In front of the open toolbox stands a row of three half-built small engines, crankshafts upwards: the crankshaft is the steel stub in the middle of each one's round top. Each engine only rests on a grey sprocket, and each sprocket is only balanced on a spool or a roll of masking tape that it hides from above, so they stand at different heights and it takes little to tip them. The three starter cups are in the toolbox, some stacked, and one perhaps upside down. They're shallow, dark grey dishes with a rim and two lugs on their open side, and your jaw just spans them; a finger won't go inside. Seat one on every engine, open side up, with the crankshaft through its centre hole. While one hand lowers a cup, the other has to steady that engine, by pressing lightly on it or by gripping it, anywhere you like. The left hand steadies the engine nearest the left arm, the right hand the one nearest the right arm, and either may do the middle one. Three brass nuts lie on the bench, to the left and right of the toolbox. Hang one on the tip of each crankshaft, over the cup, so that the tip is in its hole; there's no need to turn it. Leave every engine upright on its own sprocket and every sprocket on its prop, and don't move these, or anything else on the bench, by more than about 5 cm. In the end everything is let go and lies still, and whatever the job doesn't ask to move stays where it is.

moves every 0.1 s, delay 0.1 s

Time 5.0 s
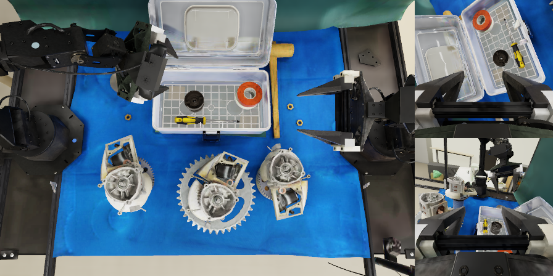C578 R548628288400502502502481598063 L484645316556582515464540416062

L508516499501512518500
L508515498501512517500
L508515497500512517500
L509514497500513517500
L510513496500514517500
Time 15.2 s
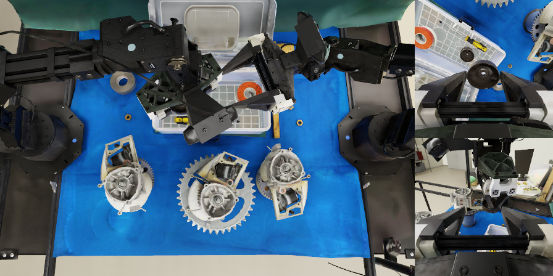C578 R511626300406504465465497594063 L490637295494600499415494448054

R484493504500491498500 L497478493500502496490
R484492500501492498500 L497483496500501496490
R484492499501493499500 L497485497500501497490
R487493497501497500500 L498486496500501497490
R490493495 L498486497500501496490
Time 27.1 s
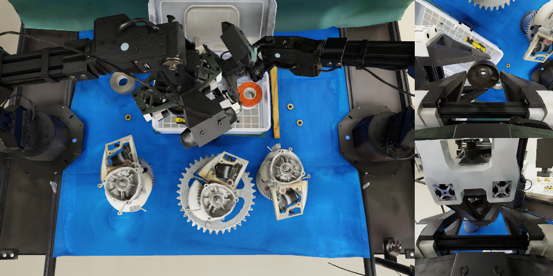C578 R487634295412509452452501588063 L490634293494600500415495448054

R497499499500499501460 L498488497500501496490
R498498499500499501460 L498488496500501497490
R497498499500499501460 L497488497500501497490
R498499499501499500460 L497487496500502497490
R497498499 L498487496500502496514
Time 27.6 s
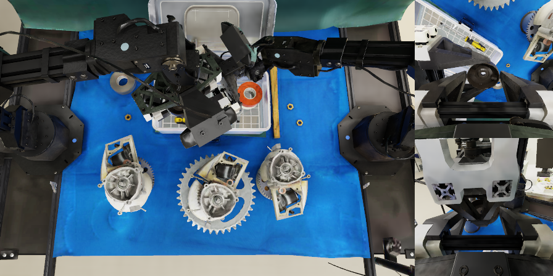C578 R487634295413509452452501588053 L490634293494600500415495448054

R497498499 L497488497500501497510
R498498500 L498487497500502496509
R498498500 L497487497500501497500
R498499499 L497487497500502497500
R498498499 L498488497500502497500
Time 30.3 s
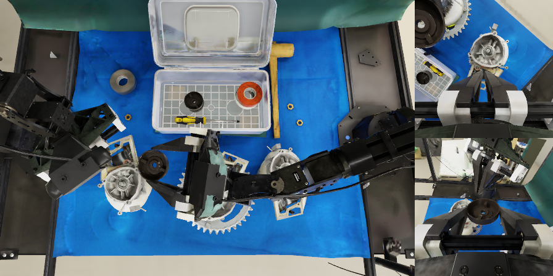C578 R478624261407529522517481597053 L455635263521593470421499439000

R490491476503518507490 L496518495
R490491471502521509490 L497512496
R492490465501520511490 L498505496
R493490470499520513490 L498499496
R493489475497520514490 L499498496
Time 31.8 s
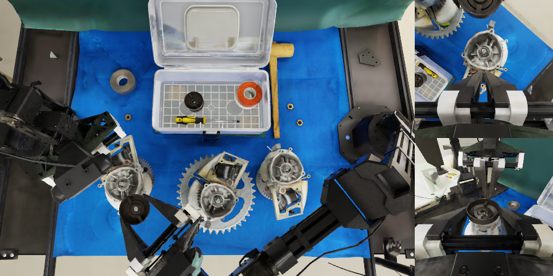C578 R469632244429513569569500572053 L453641262522593470421499439000

R498497505502501503490 L499498497
R498496506502501503490 L499499497
R499498505502501503490 L499499497
R499497505502500503490 L499499497
R499494505502500503490 L499498497
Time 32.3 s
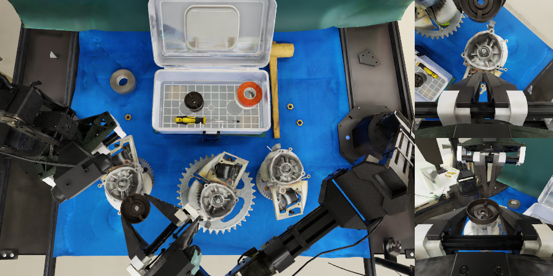C578 R469635244429513569570500572053 L453641262522593470421499439000

R499490505502501503490 L499498497
R499487505502501503490 L499498497
R499486505502501504490 L499498497
R499487505502501504490 L499499497
R499486504502501504490 L499498497
R499487505502501503490 L499498497
R499487505502501503490 L499499497
R499486504502500504490 L499498497
R499487505501501504490 L499498497
R499486505502501504490 L499499497
R499486505502501503490 L499498497
R499487505502501503490 L499499498
R500486504501501504490 L499498497
R499486504501501504490 L499499497
R498488504502500503490 L499498497
R499486505502501503490 L499498497
R497486510502501503490 L500505499
R495486514501501504490 L500513500
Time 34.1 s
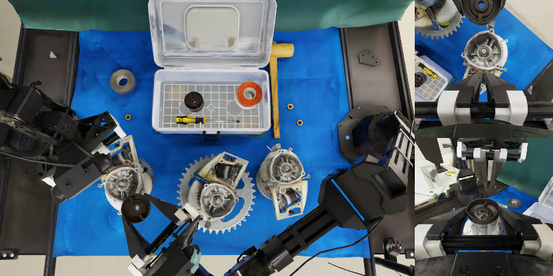C578 R468637244429513569569499572053 L453641262521593470421499439000

R494484519501501504490 L501516500
R494485519502501503490 L501516499
R496483515502501504490 L501514500
R499479510501501504490 L501511500
R500478505501500505490 L501510500
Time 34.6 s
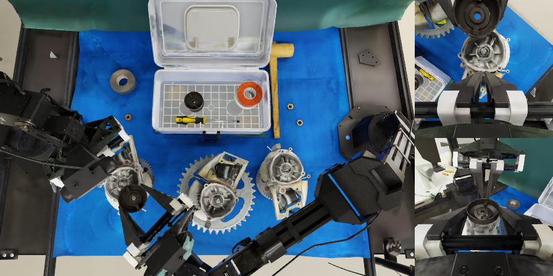C578 R466638249429513569570498572053 L453647262522593470420499439000

R501478504501500505490 L500508499
R501478504501500504490 L500508499
R501479505501500504490 L501507499
R501478505501500504490 L501509499
R502477505501500505490 L501508500
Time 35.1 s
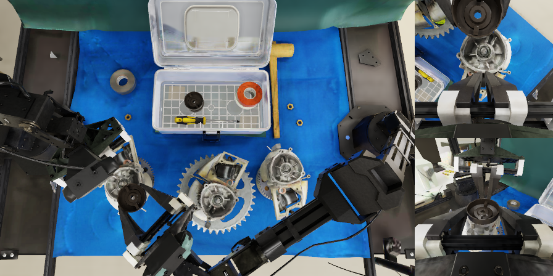C578 R466639249429513569569498572053 L454649261523592469421500439000

R502477505501501505490 L499508500
R502475504501500505490 L498508500
R501475505501500505490 L499508501
R501476505501501505490 L499508500
R501476506501501505490 L499508500
R502475504501500505490 L499507501
R501476505501500505490 L499507501
R501475505501501505490 L499508500
R501475506501501505490 L499508500
R501476506500501505490 L499508500
R501475505500501505490 L499507500
R501475505501500505490 L499508500
R501476505501500505490 L499508500
R502475505501501505490 L499508500
R502474504500501505490 L499508500
R501475505501501505490 L499508500
R501475504501500505490 L499507500
R501474506501500506490 L499508500
R501475505501500506490 L499508500
R501476505501501505490 L499508500
R501476505500501505490 L499508500
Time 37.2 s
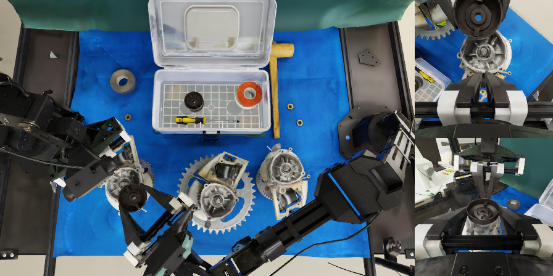C578 R466639249429513569569497572053 L454649261524592469421500439000

R501475505500501505490 L499508501
R501475504500500505490 L499508500
R501475506500501505490 L499508500
R501475505500501505490 L499508500
R500500500500500500490 L500500500500500500500
L500500500
R500496500
R500492502
R499492500
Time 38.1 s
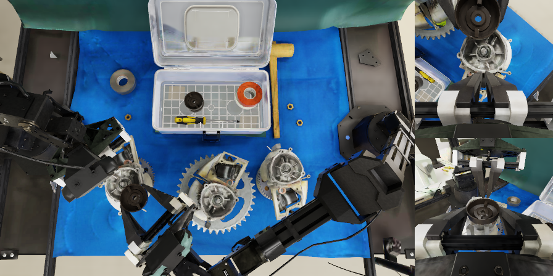C578 R466641249429516569569498572053 L454649261524592469421500439000

R500491501
R499490502
R500491501
R500490500502500502490
R500490501502500503490
R499491502
R500490499502499502490
R500489502502500502490
R500489502502500502490
R500489502502500503490
R500489501502500503490
R500489500502500503490
R500487502502500503490
R500487501502500503490
R500489501502500503490
R500488500502500503490
R500489501502500503490
R500489502502500503490
R500487500502500503490
R500488501502500503490
R499488502502500503490 L499502500
R500487500502500503490
R500488501502500503490
R500488502502500503490
R499487502502500503490
R500487501502500503490
R500489501502500503490
R499488502502500503490
R500486501502500503490
R500488502502500503490
R500487502502500503490
R499489501502500503490
R500487501502500503490
R500488501502500503490
R500487501502500503490
R500487502502500503490
R500486500502500503490
R500488501502500503490
R500488501502500503490
R500487501502500503490
R499486502502500503490
R500487501502500503490
R500489501502500503490
R500487501502500503490
R500483501501500503490
R501474500501500505490
R502470500500500506490
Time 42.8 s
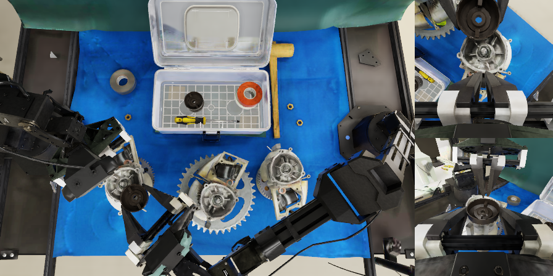C578 R466642249429517569569497572053 L454649261524592469421500439000

R502471499500500506490
R501472499500500506490
R502472499501500505490
R502474500501500505490
R502476500501500505490
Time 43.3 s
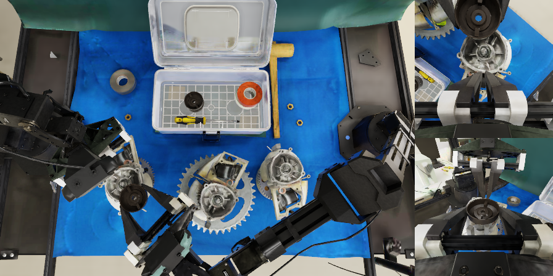C578 R466641249429516569570498572053 L454649261524592469421500439000

R501476500501500505490
R502477499501499505490
R501477499500499505490
R501476500500500505490
R502477500501500504490
R502478500501500505490
R501477501501500505490
R501478500501500505490
R502477500501500505490
R502478499501499504490
R501478500501500505490
R502477500501500505490
R502478499501499504490
R501478501501500505490
R502478500501500505490
R501478501501500504490
R501478499501499505490
R502477500501500505490
R500500500500500500490
R500500500
R500497500
R500493501
R500492501502500502490
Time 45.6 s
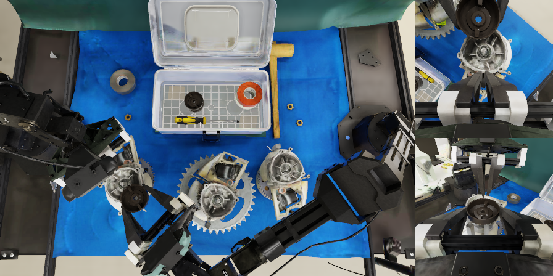C578 R466642249430519569570498572053 L454649261524592469421500439000

R500491501502500502490
R500491501502500502490
R500485500502500504490
R498477501502500505490
R498472502502500506490
R498475501502500506490
R499479500502500505490
R500481500502500504490
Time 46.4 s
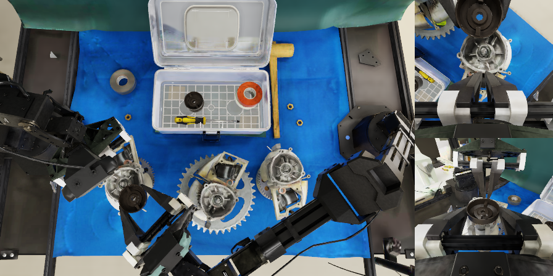C578 R466640249429518569570499572053 L454649261524592469421500439000

R500484500502500504490
R500484501502500504490
R499483501502500504490
R500484501502500504490
R500485502502500504490
R500485502502500504490
R500485501502500503490
R500484502502500503490
R500486502502501503490
R500485501502500504490
R500485500502500504490
R500484501501500504490
R500486501502500503490
R500485500502500503490
R500484501501500504490
R500485501501500504490
R500486502501500504490
R501486500502500503490
R501484500502500504490
R500486502501500503490
R500486502502500503490
R501486501501500503490
R501485501501500504490 L499502500
R501485501502500503490
R501485501502500504490
R500485501502500504490
R500485501502500503490
R500485502501500503490
R500485501501500504490
R500485501501500504490
R500483501502500504490
R500485501502500503490
R501485501502500503490
R500485501501500504490
R500485502501500504490
R500484502502500503490
R500485501502500503490
R501484500502500504490
R500485501501500504490
R498482503502500503490
R496480506503499503490
R491481510502499503490
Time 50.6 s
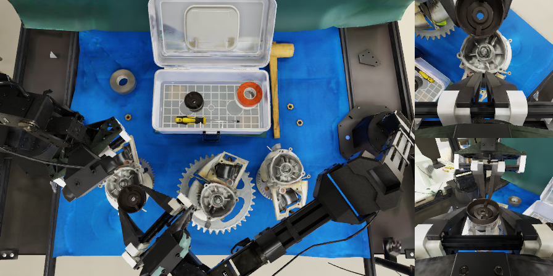C578 R465639249429517568569499572053 L454649261524592469421500439000

R488482516502499504490
R489482518502500504490
R490485517502500504490
R492484513501500504490
R493485510502499504490
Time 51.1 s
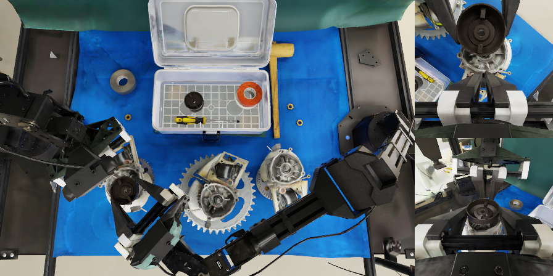C578 R462638253428517567568499573053 L454649261524592469421500439000

R493484511502500504490
R495485510502500503490
R494484511501500504490
R494484511501500504490
R495486509502500504490
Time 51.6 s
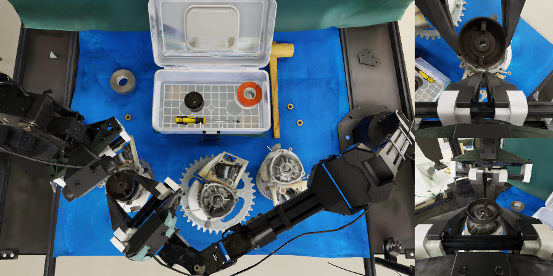C578 R459638255427517566567500574053 L454649261524592469421500439000

R498486507502500503490
R498485505502500503490
R499485504502500503490
R500486505502501503490
R500485505502501503490
R500486505502501503490
R499486504502501503490
R499486504502501503490
R499486504502500503490
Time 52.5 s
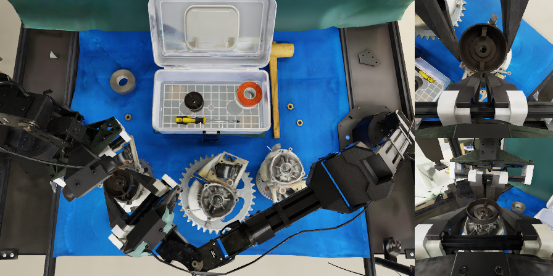C578 R458638256427517566567500575053 L454649261524592469421500439000

R500484504502500504490
R500484505502501504490
R500486505502501503490
R500485505502501503490
R500486504501501503490
R500484504501500504490
R500484503501500504490
R500485505502501503490
R500484505502501503490
R500483505502501504490
R500483504502500504490
R500486504501500503490
R500490506501501503490
R500492505501501503490
R500493504
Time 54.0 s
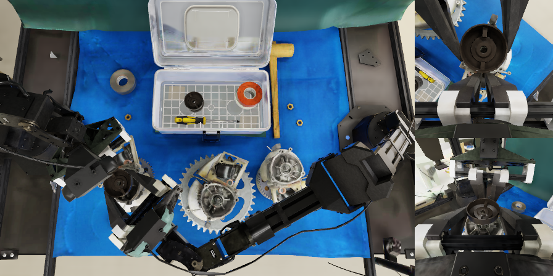C578 R458639256426517566567500575053 L454649261524592469421500439000

R499497505501500502490
R499498506
R499496506
R499495506
R499494505501500503490
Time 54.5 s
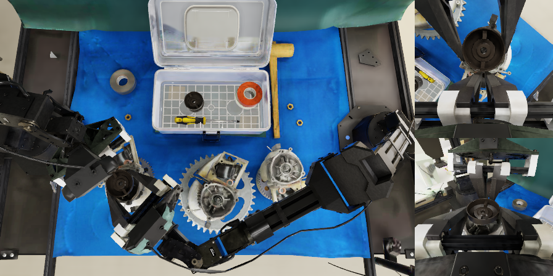C578 R458642256426518565566500575053 L454649261524592469421500439000

R499493505
R500490505502500502490
R500487505502500503490
R499487504502500503490
R500485504502500503490
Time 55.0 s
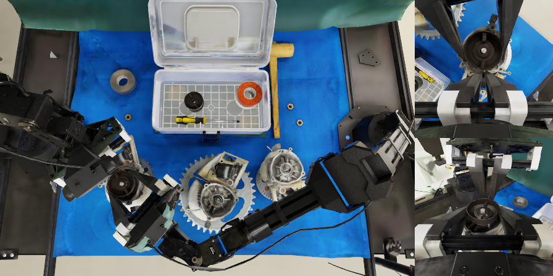C578 R458645256426519564566500575053 L454649261524592469421500439000

R500484505501501504490
R499484505501501504490
R499484506502501504490
R499484505502501503490
R499484506502501503490
R499485506501501504490
R499483504501500504490
R499483506502501504490
R500483505501501504490
R499484505502501503490
R499483505501501503490
R499485505501500504490
R499482504501500504490
R499484505502501504490
R500483505502501504490
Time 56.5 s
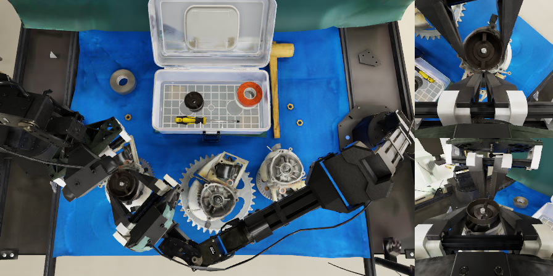C578 R458645256426520564566500575053 L454649261524592469421500439000

R499483506502501503490
R499483507502501504490
R499483505502500504490
R499483505502500503514
R500484506502501503511
R500484505502501503509
R500484505501501504500
R500483505501501504500
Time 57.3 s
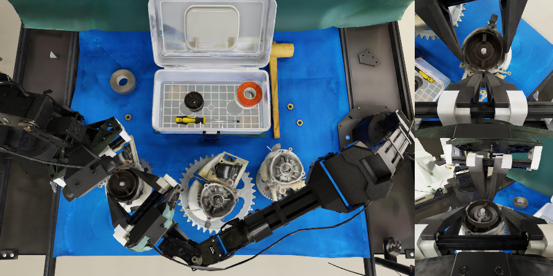C578 R458645256426519564566500575062 L454649261524592469421500439000

R500484504501501503500
R499484505502501503500 L500502500
R500477504501500504500 L499496502
R501469503502500504500 L498489503
R508457497501501503500 L500475503
R513444492500501504500 L502461503
R523441488495502501500 L503464502495500496500
R532448481490502498500 L504472501491500494500
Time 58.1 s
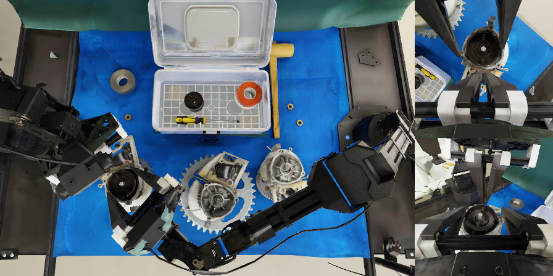C578 R460639256428521566567497574062 L453643262522592468420498440000

R533457482489502496500 L504478499489499493500
R528463502489502496500 L505480498488500492500
R525469523489503495500 L504481496487500491500
R523470539490504494500 L503484497487500491500
R519478548491505493500 L502486496488500491500
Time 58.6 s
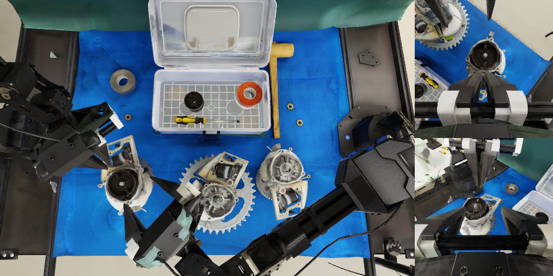C578 R472630253433541562569501573062 L455636262531583454420496440000

R516483550490505493500 L503486497488500491500
R515486548490504493500 L503487496488500491500
R510485534494503497500 L502490497492500493500
R510492531494502497500 L502490497492499493500
R511497535493502495500 L503488496491500491500
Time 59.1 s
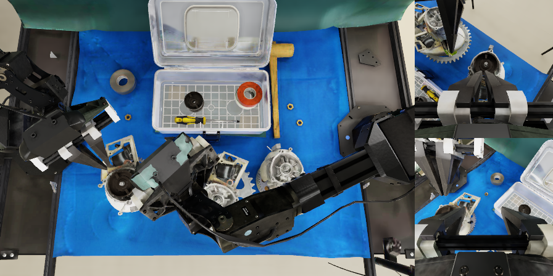C578 R478629270444558559573502568062 L456631261540571442420497441000

R513501538491502493500 L504487497489500490500
R510496535494503496500 L503489497492500493500
R509501533494503496500 L503489496492500493500
R510508531493502495500 L504489496491500492500
R511513532491502494500 L505487496490499490500
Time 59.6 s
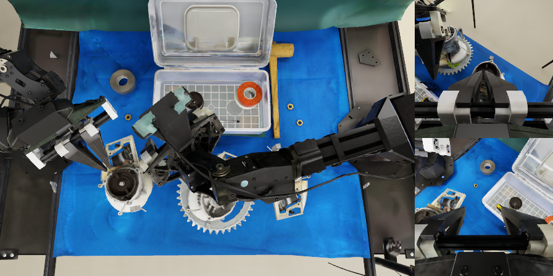C578 R482634282453572551575502566062 L458628260547559434419499441000

R508507529495503496500 L504490497493499493500
R507510525495503496500 L504490495492500493500
R508516525494502494500 L505490495490500492500
R508521526492502493500 L506489495489500490500
R506514523494503495500 L505492496492500493500
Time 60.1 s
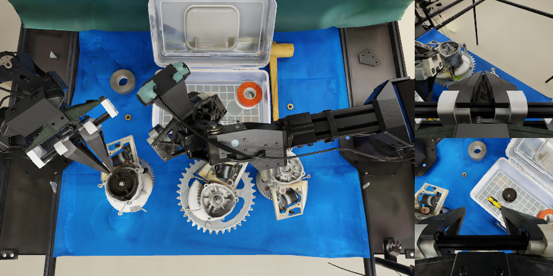C578 R486644292464583542577502563062 L460625259554544428420501440000

R506517524494503495500 L506494496492500494500
R507524523493502493500 L507494494490500493500
R507531526492502491500 L510494494488500492500
R505522523495503494500 L508494495491500494500
R506524523495503493500 L507496496491499496500
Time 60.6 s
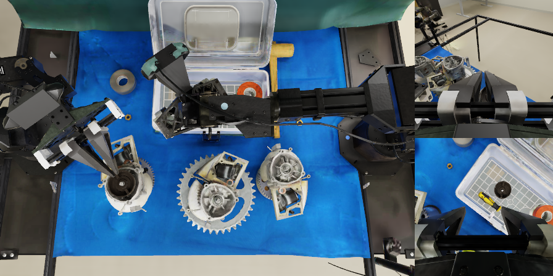C578 R489654301474591532580502560062 L463623257558528424420503440000

R507527522493502492500 L506497495491499496500
R508533525491502490500 L507498494490499495500
R506524523495502493500 L504496494493500496500
R506522523496503495500 L501497494496502498500
R505524520496502495500 L500496495
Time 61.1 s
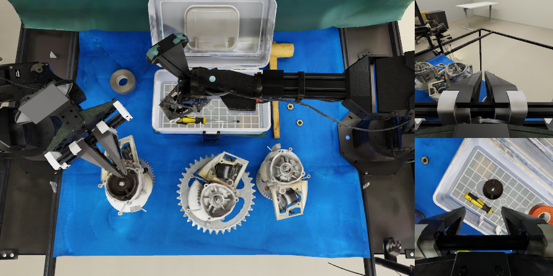C578 R492666309486597521582499557062 L466623257562517424422500437000

R504522516497500496500 L497496495
R504523517499501497500 L497496495
R503520515 L497496495
R502519511 L497496495
R502516510 L497496495
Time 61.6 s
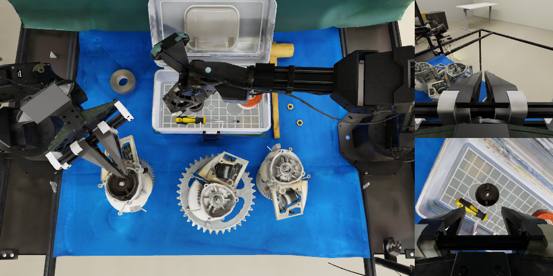C578 R494676313490598516583499556062 L467623257562517423422500437000

R502511509 L498495495
R501510508 L498496495
R501509508 L497496495
R501508506 L497496495
R501508507 L498496496
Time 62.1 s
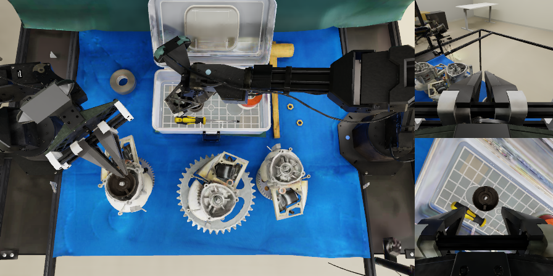C578 R494681314490598516583499556062 L467623257562517423422500437000

R500507506 L497496495
R501508507 L498496495
R501505507 L497496495
R501502506 L498496495
R501500508 L498495495
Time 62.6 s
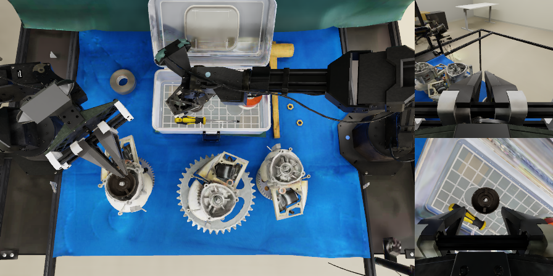C578 R494684315490598516583499556062 L467623257562517423422500437000

R501501506 L497496495
R501499506 L498496495
R501499507 L497495495
R501499507 L497496495
R501499506 L498496496
R501501506 L497495495
R501500504 L497496495
R501500505 L498496495
R501499505 L497496495
R500499504 L498496496
R500499505 L497496495
R501500505 L498496496
R500499504 L497496495
R500499505 L498496495
R500499504 L498496495
R500499505 L497495495
R500499505 L498496495
R499504507 L497496495
R499509509 L497496495
